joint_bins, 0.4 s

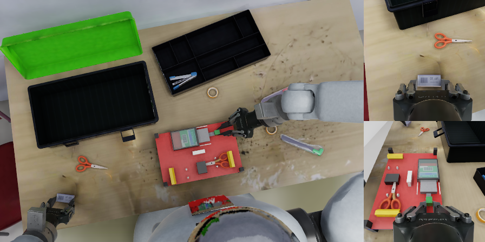R joints 5 34 -100 99 39 5 -18, 295 -114 55, 2 68 -74, 100 -2 0, 14. L joints 11 1 107 -110 -69 -13 -16, 199 397 14, 46 -16 -87, -32 -95 0, 51. Camera 95 49 1343, 20 -4 -98, -21 -98 0

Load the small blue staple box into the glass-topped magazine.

128 128 128 128 128 128 128 0 128 130 127 126 129 129 128 28
